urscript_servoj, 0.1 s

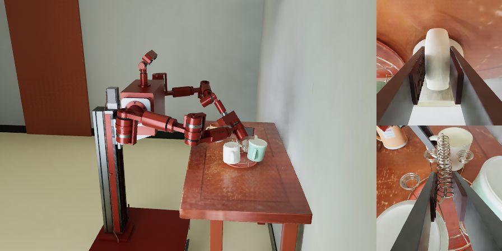R joints -7 74 3 -59 126 49 -56, 576 -29 149, 13 81 -58, 99 -16 0, 15. L joints -1 65 9 -105 -55 62 115, 582 175 61, 54 -27 -80, 44 90 0, 19. Torso joints 580. Base. Head 0 42. Camera 490 -1777 854, -11 93 -34, 99 11 0
servoj([-0.1179, 1.2833, 0.0598, -1.0313, 2.2002, 0.8484, -0.9730]) # right
rq_move(215) # right
servoj([-0.0186, 1.1329, 0.1573, -1.8371, -0.9583, 1.0812, 2.0067]) # left
rq_move(203) # left
set_torso([0.580])
set_base([0.000, 0.000, 0.0000])
set_head([-0.0006, 0.7341])

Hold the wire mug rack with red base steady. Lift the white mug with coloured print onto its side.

rq_move(255) # right
servoj([-0.1303, 1.2382, 0.1162, -1.7701, -1.1801, 1.2397, 1.9412]) # left
rq_move(255) # left
set_base([0.000, 0.000, 0.0004])
